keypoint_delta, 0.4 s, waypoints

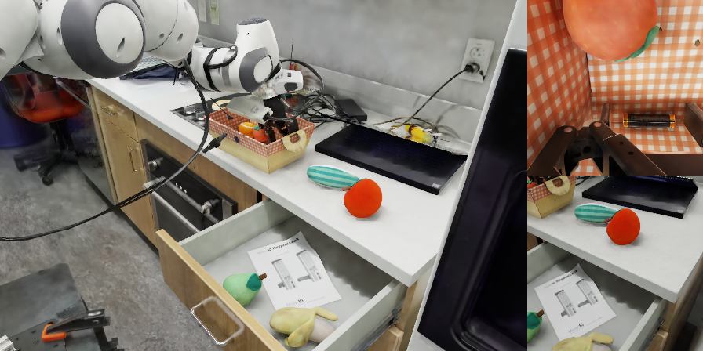R 51 466 954, 22 96 15, -66 4 75, 70. Camera 695, 0 51 86, 100 0 0

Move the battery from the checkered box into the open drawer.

R503504505497501510503496504
